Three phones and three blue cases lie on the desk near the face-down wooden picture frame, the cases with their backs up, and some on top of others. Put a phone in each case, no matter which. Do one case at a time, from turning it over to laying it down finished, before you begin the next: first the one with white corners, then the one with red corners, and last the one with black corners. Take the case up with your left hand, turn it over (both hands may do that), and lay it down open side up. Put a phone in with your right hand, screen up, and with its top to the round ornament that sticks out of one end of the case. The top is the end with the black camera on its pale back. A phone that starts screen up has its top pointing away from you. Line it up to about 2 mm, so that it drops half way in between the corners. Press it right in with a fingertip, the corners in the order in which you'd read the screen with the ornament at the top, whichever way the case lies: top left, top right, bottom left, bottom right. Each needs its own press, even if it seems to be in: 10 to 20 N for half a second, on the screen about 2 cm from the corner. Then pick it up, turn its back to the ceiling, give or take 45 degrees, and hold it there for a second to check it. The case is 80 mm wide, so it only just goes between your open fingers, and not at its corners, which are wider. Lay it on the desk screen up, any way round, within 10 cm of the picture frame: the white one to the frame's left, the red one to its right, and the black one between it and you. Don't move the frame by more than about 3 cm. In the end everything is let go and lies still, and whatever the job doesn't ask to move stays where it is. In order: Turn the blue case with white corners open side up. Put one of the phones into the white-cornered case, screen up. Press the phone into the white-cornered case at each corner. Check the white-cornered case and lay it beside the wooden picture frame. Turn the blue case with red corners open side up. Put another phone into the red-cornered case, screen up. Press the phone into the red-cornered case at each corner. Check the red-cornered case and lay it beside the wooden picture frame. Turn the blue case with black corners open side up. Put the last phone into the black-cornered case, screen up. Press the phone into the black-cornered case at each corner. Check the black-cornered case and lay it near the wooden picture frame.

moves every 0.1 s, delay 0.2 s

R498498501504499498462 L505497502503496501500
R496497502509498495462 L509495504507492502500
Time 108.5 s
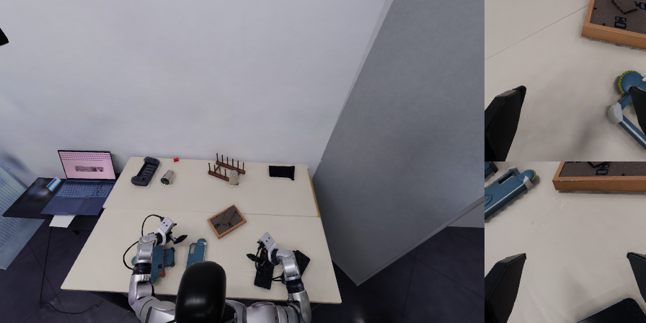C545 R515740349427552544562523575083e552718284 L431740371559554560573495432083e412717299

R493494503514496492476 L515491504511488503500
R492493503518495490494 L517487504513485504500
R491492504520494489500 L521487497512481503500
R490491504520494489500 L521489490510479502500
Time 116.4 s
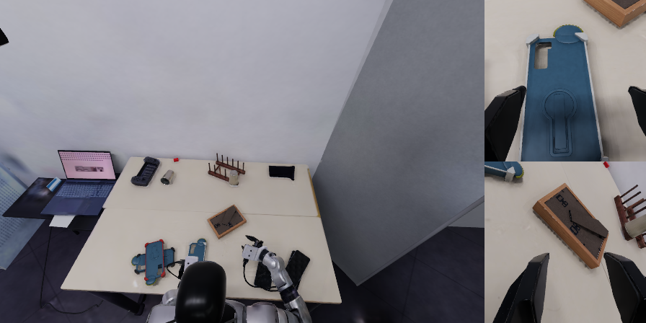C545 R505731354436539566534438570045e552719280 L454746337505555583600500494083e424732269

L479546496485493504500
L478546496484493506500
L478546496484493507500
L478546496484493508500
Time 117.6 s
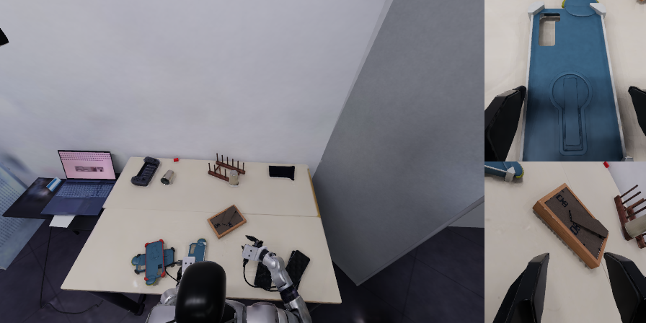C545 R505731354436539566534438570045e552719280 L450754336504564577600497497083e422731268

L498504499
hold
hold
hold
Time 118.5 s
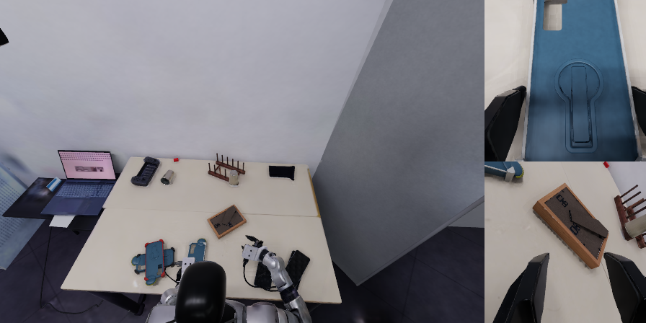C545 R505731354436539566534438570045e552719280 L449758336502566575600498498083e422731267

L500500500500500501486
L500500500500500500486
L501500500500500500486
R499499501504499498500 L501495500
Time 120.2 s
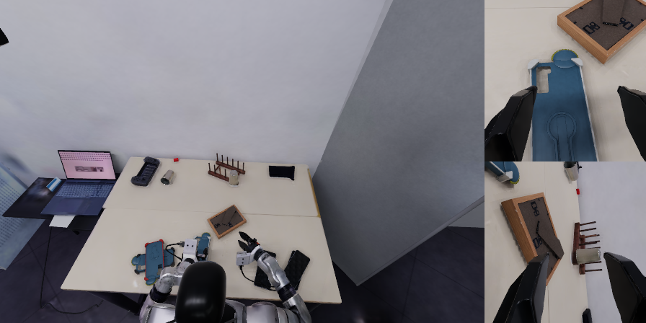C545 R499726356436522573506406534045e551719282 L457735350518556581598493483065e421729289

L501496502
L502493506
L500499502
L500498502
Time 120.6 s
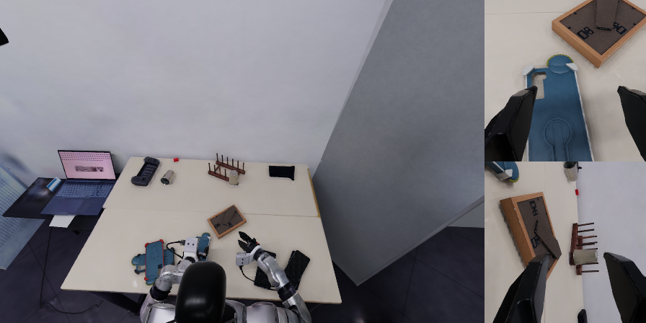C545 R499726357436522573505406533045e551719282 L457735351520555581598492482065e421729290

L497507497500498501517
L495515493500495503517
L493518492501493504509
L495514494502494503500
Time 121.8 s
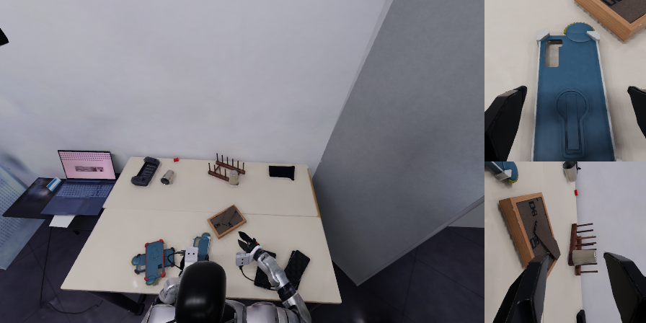C545 R499726357436522573505406532045e551719282 L454746345506557582600498493082e423732278

L500502499
hold
hold
hold
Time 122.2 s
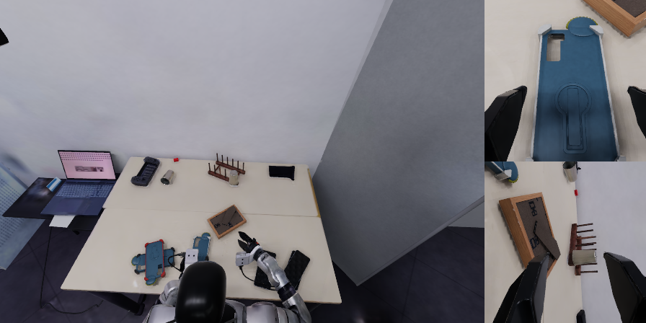C545 R499726357436522573505406532045e551719282 L453748344505557582600499495082e423732277

hold
L501502499498499504500
L501504499495499508500
L502507499492499511500
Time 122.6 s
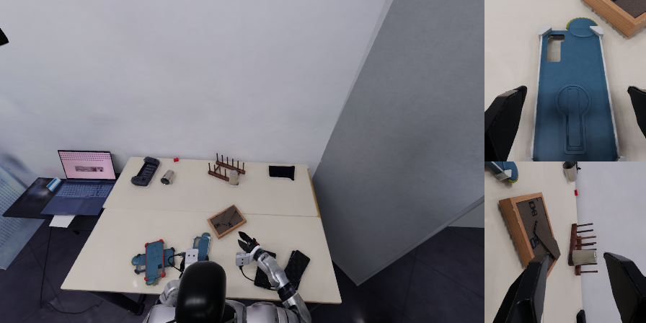C545 R499726357436522573505406532045e551719282 L453748345504557582600500495082e424732277

L503510497490500513500
L503509496493500509500
L502509497495501506500
L502508498497501504500
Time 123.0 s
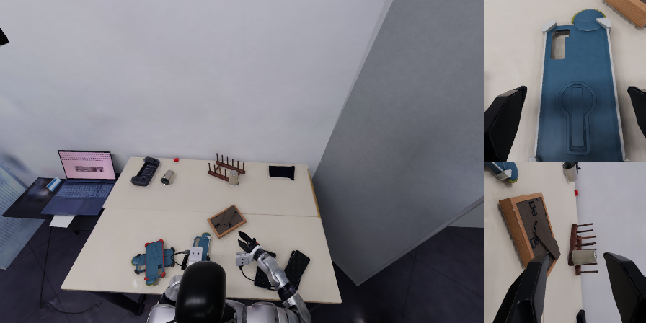C545 R499726357436522573505406532045e551719282 L453749345495562578599512497082e428734282

L502507499497501503500
L502507500
L501507501e504502496
L502508501e504502495
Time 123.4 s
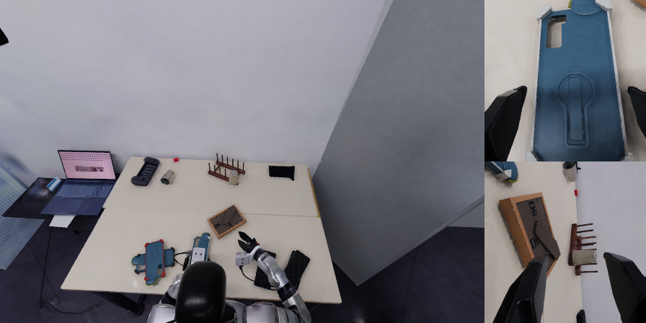C545 R499726357436522573505406532045e551719282 L454752344492566575599517496082e429734283

L500505501
L499503501
L499504500
L497504500
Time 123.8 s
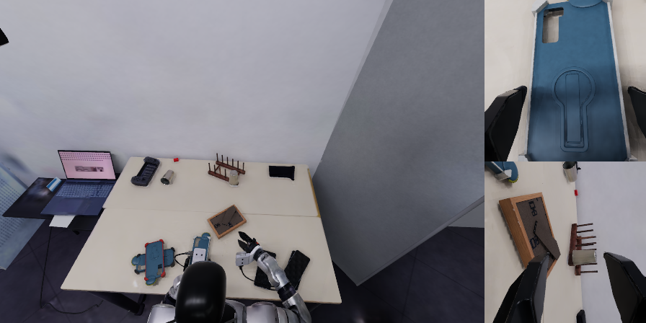C545 R499726357436522573505406532045e551719282 L454755344492566575599517495082e430735281

L496502501500500499500
L498501501500500496500
L498502501500500493500
L498503500500500491500
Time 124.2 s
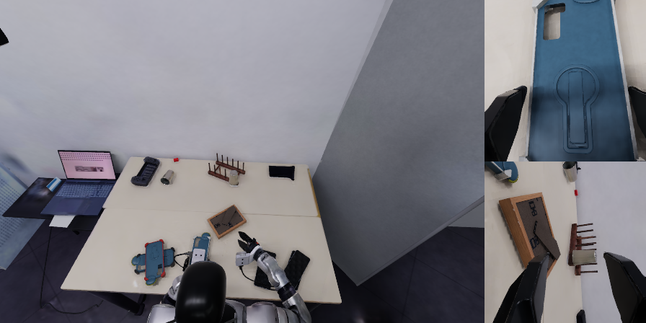C545 R499726357436522573505406532045e551719282 L453756344493566575599516495082e428734281

L499502501501500490500
L500502501501500489500
L500501502501499490500
L499500502501499494500
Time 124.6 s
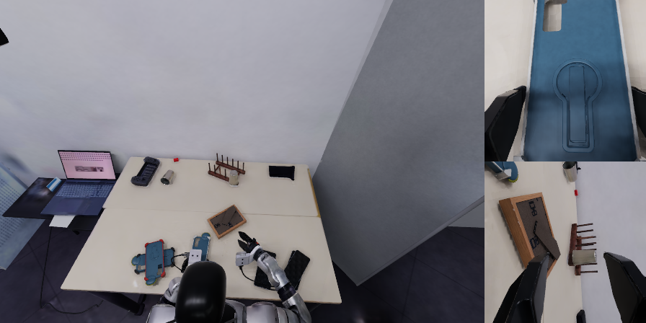C545 R499726357436522573505406532045e551719282 L453758343500567574600506495082e426733278

L499499502501499497500
L499499501
L498499501
L498499501
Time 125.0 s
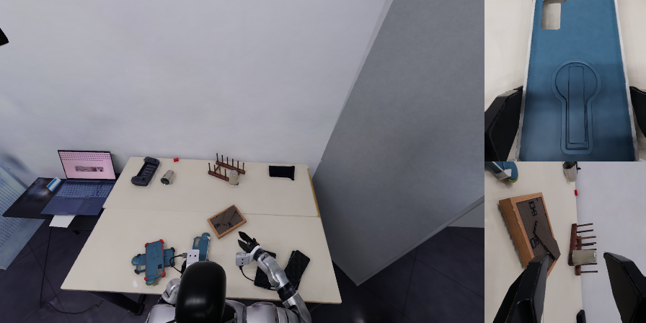C545 R499726357436522573505406532045e551719282 L453758344504567575600499496082e425733276

hold
hold
hold
hold
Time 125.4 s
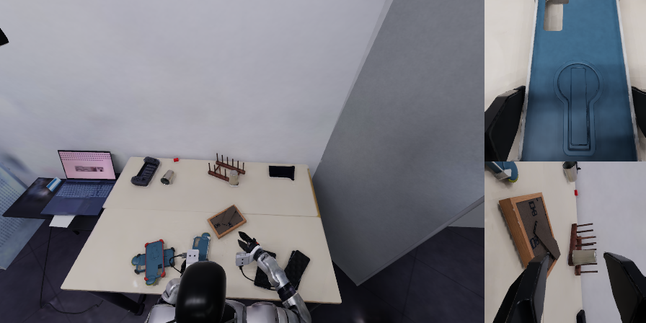C545 R499726357436522573505406532045e551719282 L452758344504566575600499496082e425733276

L500500500500500500483
L501500500500501500483
L501500500500501500486
L501500500499500500486
L501500500499500500486
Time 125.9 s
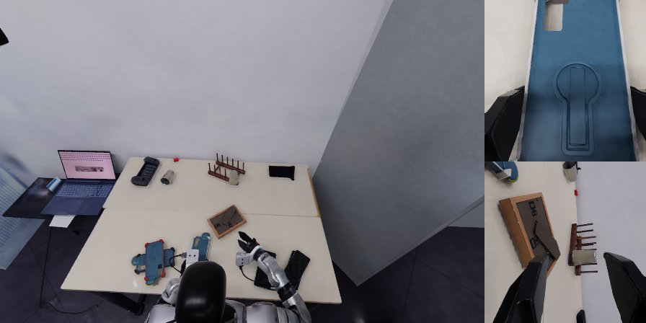C545 R499726357436522573505406532045e551719282 L452758344504566575600499496080e425733276

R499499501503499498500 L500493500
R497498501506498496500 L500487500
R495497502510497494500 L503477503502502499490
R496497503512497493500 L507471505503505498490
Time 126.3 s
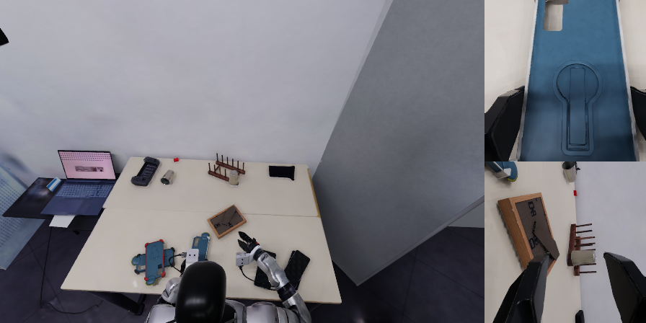C545 R499725357435521573504405531045e551719282 L452757344503567574600500496080e425733278

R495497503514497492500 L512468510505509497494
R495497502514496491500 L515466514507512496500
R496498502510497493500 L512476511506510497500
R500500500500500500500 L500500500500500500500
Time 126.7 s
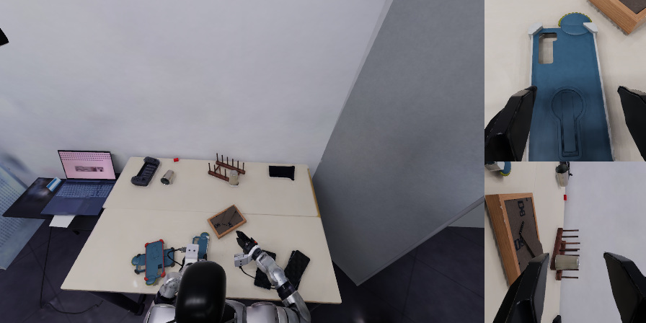C545 R497723357434515573495401516045e551719283 L454746348509562578599498490065e425733283

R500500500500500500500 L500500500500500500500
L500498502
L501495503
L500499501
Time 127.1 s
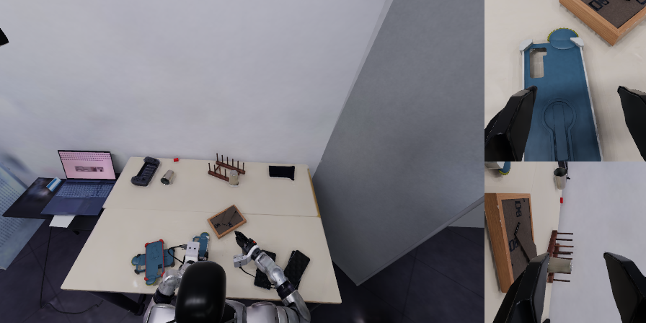C545 R496723357433514573492401511045e551719284 L456744349514560578599497485065e424732285

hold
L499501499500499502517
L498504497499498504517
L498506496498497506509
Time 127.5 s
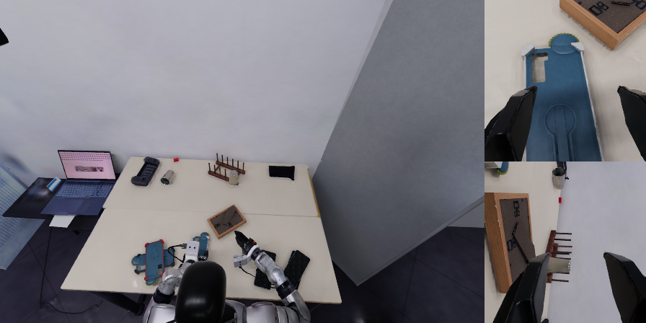C545 R496723357432513573492401510045e551719284 L456743349514560579599497485069e424732286

L499507495498497506500
L499506496498498505500
L498507496498498505500
L497508496498497506500
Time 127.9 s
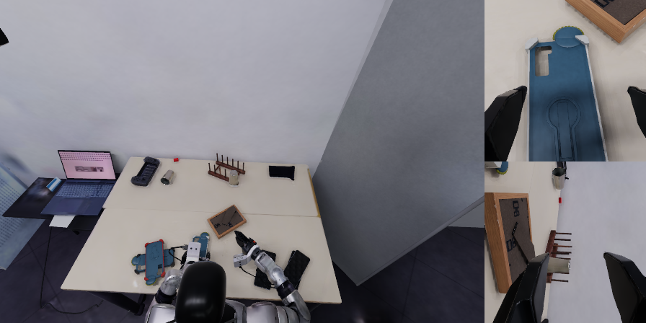C545 R496723357433513573492401510045e551719284 L455745348508562578599502488082e426732286

L498508495498497506500
L498508495498497506500
L497509495498497506500
L497509495498497506500
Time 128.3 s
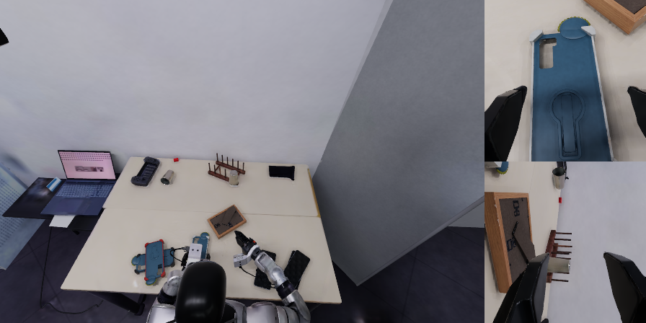C545 R496723357433513573492401510045e551719284 L454747347502563577599508491082e427733285

L498509496498497505500
L499509496498498504500
L499509497499498504500
L499509497499498504500
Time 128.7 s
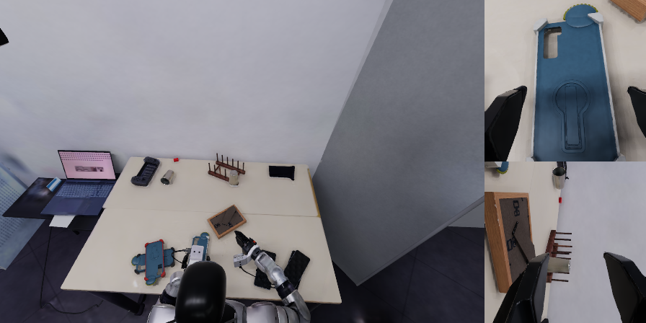C545 R496723357433513573492401510045e551719284 L454749345496565576599514494082e429734284

L500507498499499503500
L501507499
L501508499e504502494
L501509499e503502493
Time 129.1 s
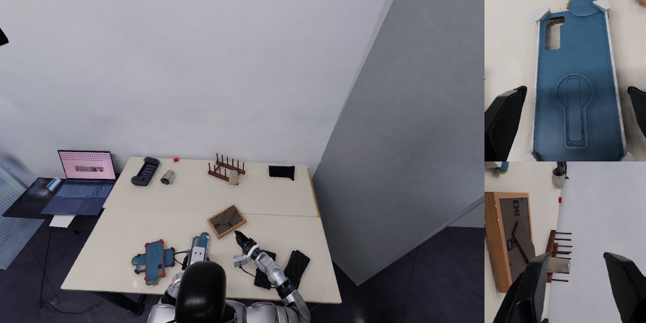C545 R496723357433513573492401510045e551719284 L453752344491565575598518495082e429734283

L500506500
L499504501
L499505500
L497505500500500499500
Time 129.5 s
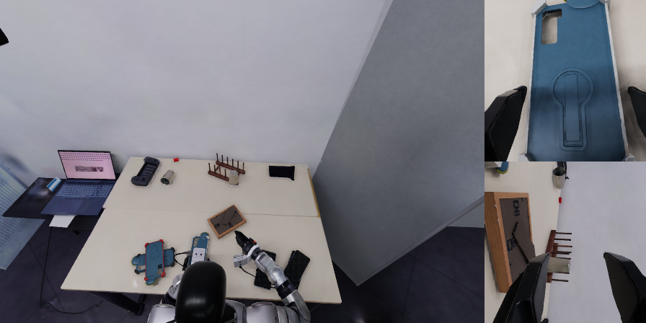C545 R496723357433513573492401510045e551719284 L453754344491566575598518495082e429734282

L497503500
L497503500500500496500
L497503500500499494500
L497503500500499492500
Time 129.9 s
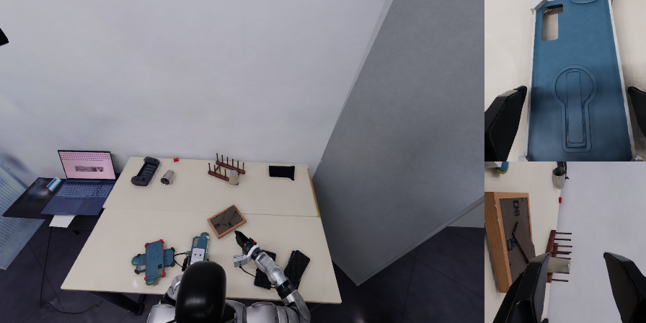C545 R496723357433513573492401510045e551719284 L452756344493566575598517495082e428734281

L498502501501499490500
L499503501501500490500
L499504501501500490500
L499503502501499494500
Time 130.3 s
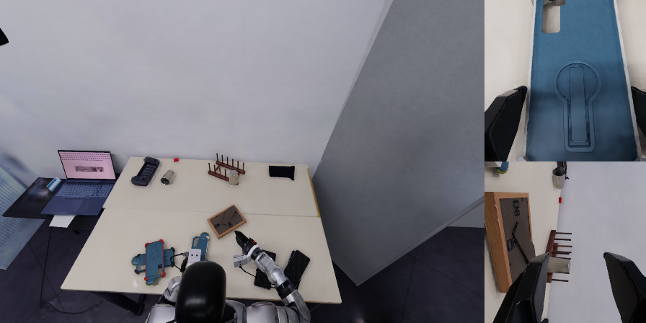C545 R496723357433513573492401510045e551719284 L451757344499567574600507495082e425733278

L499501502500499497500
hold
hold
hold
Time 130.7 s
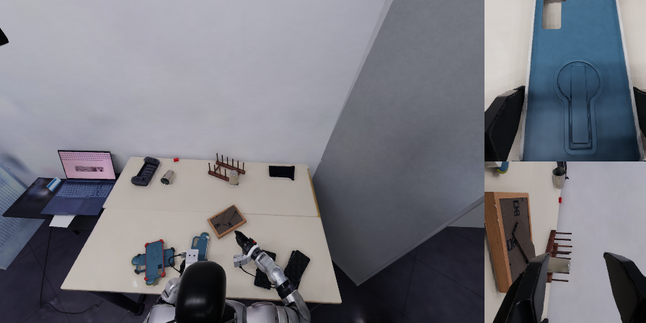C545 R496723357433513573492401510045e551719284 L451758344503567574600501496082e424732277

hold
hold
L500500500500500500483
L500500500500500500483
L500500500500500500486
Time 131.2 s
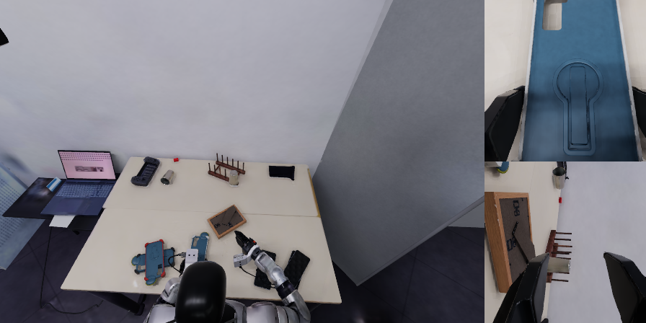C545 R496723357433513573492401510045e551719284 L451758344503567575600501496081e424733277

L500500499500500500486
L500500499500500500486
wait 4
L500499500
L500497500
L500495500
L500493501
L501494502
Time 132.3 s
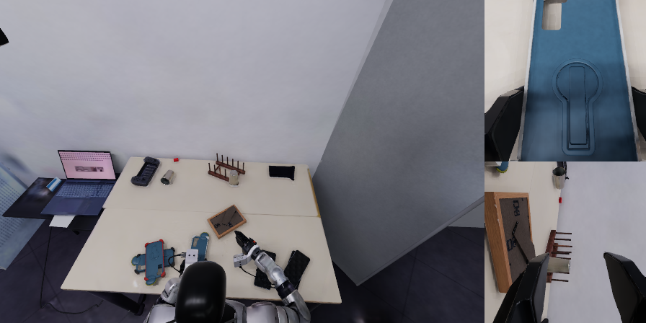C545 R496723357433513573492401510045e551719284 L451758344503567574600501495079e424733277

L501496501
L500498501
L500498502
L500499501
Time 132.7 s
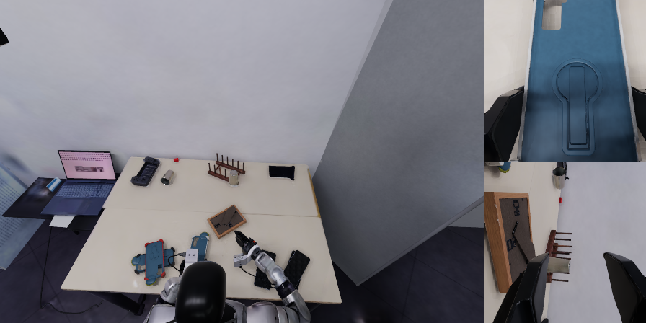C545 R496723357433513573492401510045e551719284 L451757344503567574600501495080e424733277

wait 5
R499500500502500499500 L500493501
R498499501504499498500 L500487501
R498498501505498497500 L502481501502501499490
R497498501506498496500 L503479501503503499490
R497498501507498496500 L506479505508506498490
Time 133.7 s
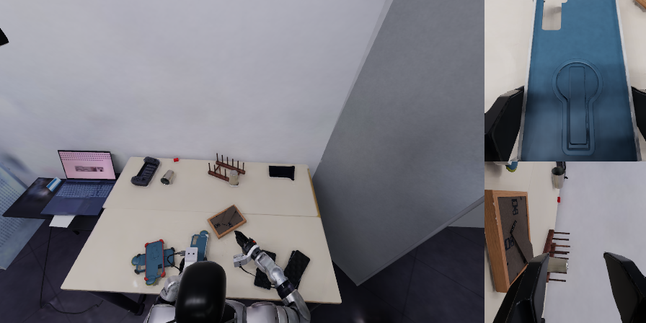C545 R496723358433512573490401508045e551719284 L451753345503566575600500496079e424733279

R496498502508498495500 L509481509512508498490
R496498502509498495500 L511482513517509497490
R496497502510497494500 L512482515519510496490
R496498502510497494500 L514481518520512496490
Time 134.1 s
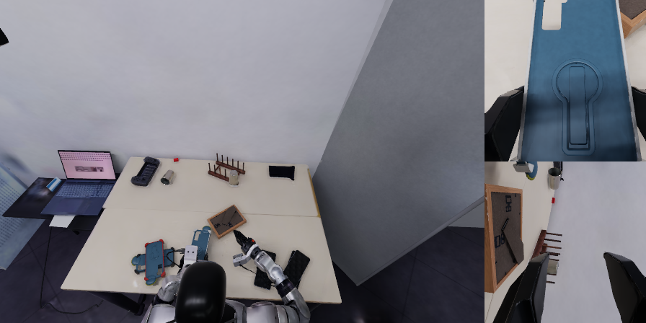C545 R494722358431510572485401498045e551718286 L454746347511558581599497488079e423732280

R495498501510497494500 L515479520520513495490
R496498501509498495500 L516479521517515496490
R496497502509498495500 L518476522516516496490
R496497502509497495500 L519475523513517497490
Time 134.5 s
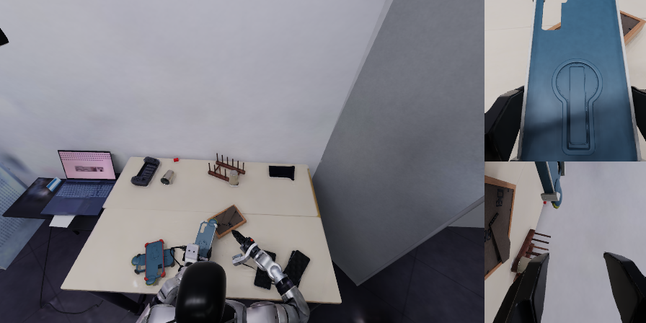C545 R493721359429506571478404486045e551718287 L459740353527537589596495473079e419730279

R496498502509497495500 L519477523510517498490
R497499501506498497500 L512485516506512499490
R498499501504499497500 L509489514502511501490
R498498501504499498500 L509489513500510502490
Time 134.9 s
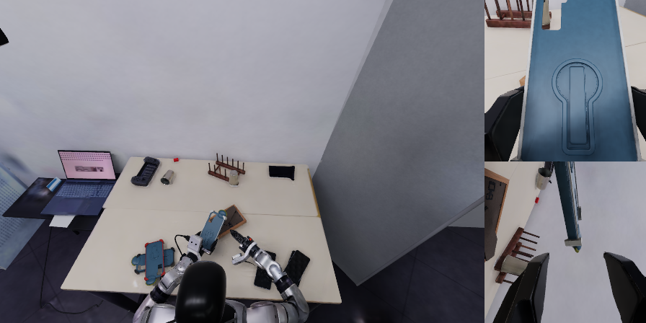C545 R492720359428503569472407475045e551718289 L467731361547522585588496452079e418727286

R498498501504499498500 L508488514499510503490
R499499501503500499500 L506492511498508502490
L501496508499504501490
R499498501502500500500 L500496507499503501490
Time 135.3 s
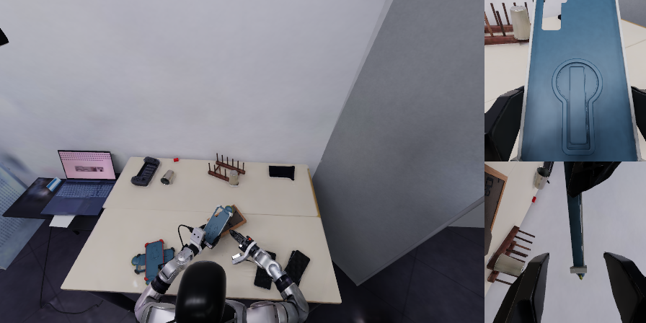C545 R491720359427502568470409471045e551718289 L471726365558521579581498441079e417725293

R499498501502499500500 L500495508499503502490
R499498501502499499500 L501493508499503502490
L501495507499503502490
R498499500502500499500 L501496507499503502490
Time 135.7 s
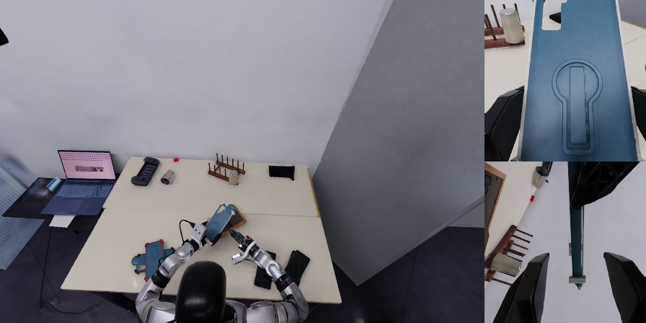C545 R491720360427501568470410469045e551718290 L473724367562523575577499436079e417723298

L500495508499503502490
R499498500502500499500 L499496506
L498498504
R499498500 L497499503
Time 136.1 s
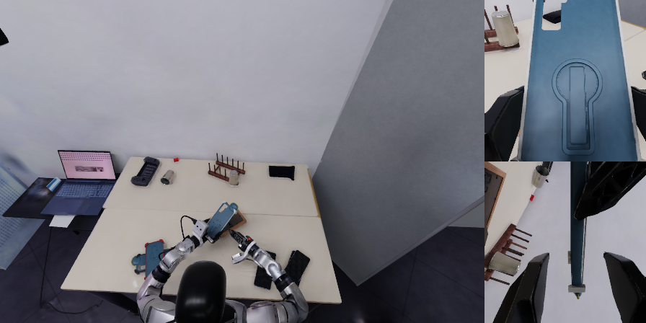C545 R491720360427502568468411468045e550718290 L475723369565525572574500433079e418721301

L497498503
L497497503
L497497503
L497497503
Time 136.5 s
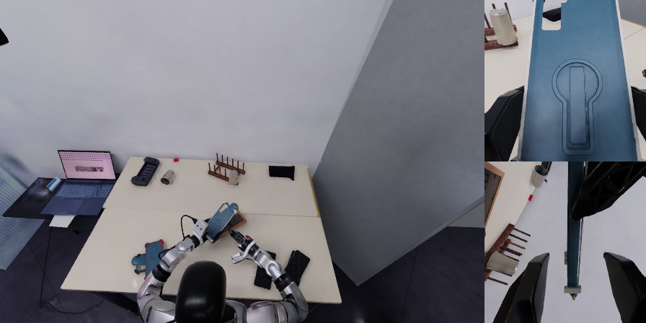C545 R491719360426501568468411467045e550718290 L475723369565526571574499432079e418720301

L497498503
L498498502
hold
hold
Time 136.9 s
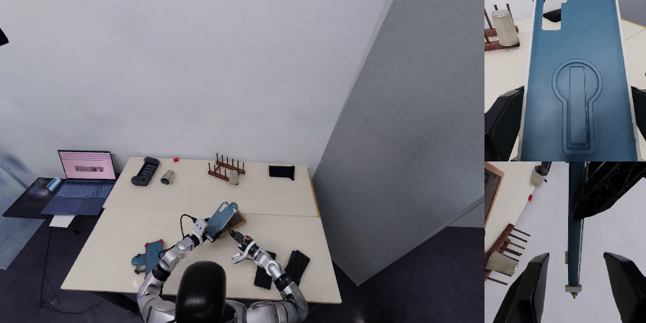C545 R491719360426501568468411467045e550718290 L474722369565526572574499433079e418720302

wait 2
R493499507499499500500
R487498513499498500500
R489501511
R490504509497499501500
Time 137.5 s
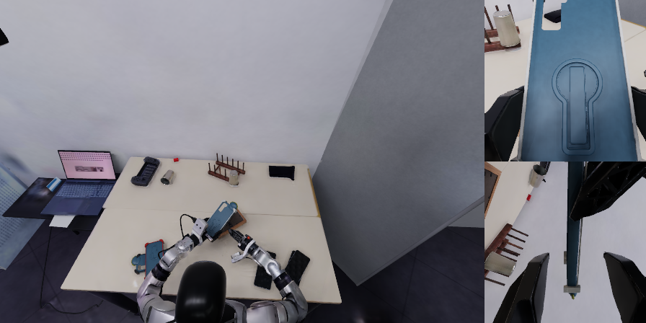C545 R489718361426500567468412465045e550718292 L474722370565526572574500433079e418720302

R489503509497499501500
R488502510
R490503508
R493502505
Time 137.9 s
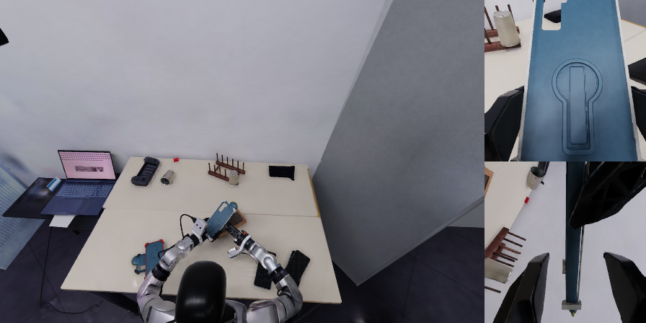C545 R485718365425501566469411466045e547718297 L474722370565525572574500433079e418720302

R494501504
R494501504
R492501505
R492501506
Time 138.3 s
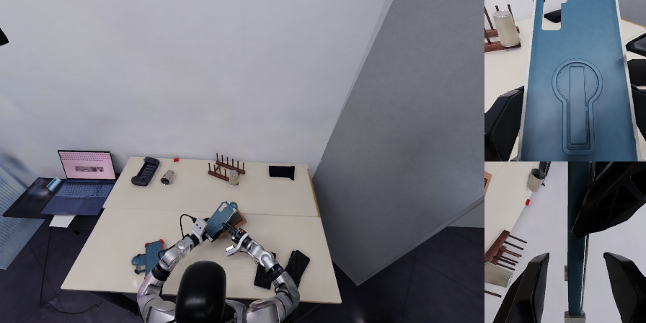C545 R483718367425502566469411467045e545718299 L474722370565526572574500433079e418720302

R494501505
R497501503
R498500502
R498499501500500500460
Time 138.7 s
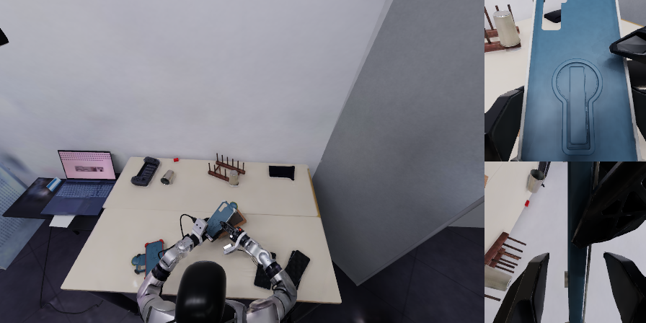C545 R481719369424502566469411467045e543718301 L474722370565526572574500433079e418720302

R498499500500500500460
R498499500500500500470
R499500501499500500488
R499500501499500500488
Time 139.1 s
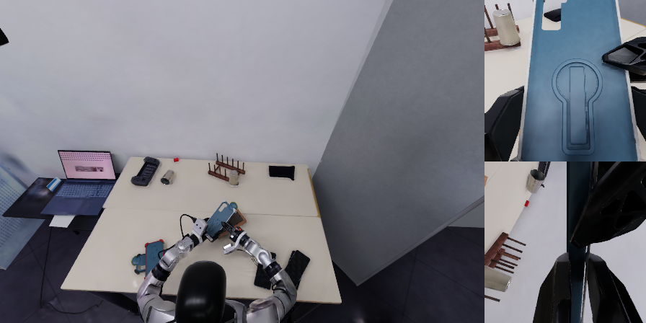C545 R481718369424502565470411467012e543718301 L474722370565526572574500433079e418720302

R500500500500500500488
hold
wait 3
L501500499500501500514
hold
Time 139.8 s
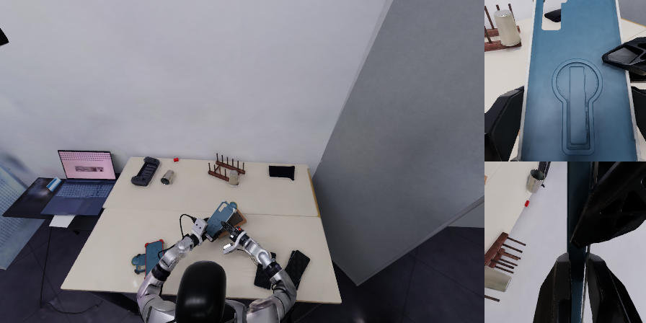C545 R481718369424502565469411467012e543718301 L474722370565526572574500433079e418720302

hold
hold
L499502500
L499502500
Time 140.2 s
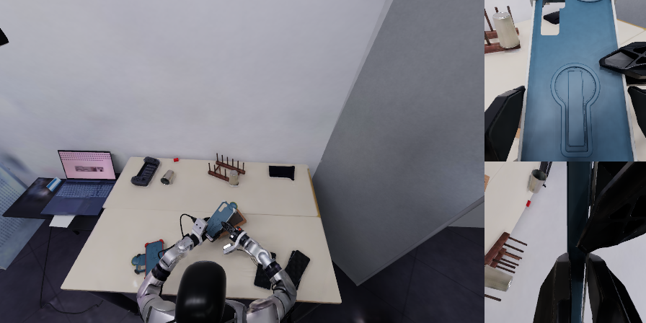C545 R481719369425502566469411467012e543718301 L474722370565525571574500433082e417720301

L495500495
L490498490
L482494481
L477490476499500500500
L475487472499500501500
L475485471499501500500
